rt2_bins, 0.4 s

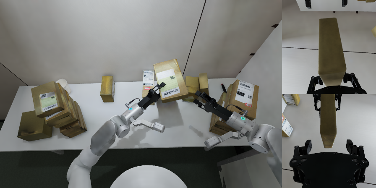R 424 -207 438, 65 75 -8, -5 15 99, 70. L 489 -64 414, 64 -75 16, 4 -18 -98, 39. Camera 105 -3 1030, 50 5 -87, 2 -100 -4

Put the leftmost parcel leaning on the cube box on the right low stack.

0 128 128 128 128 126 126 2 131 125 131 132 126 135 255
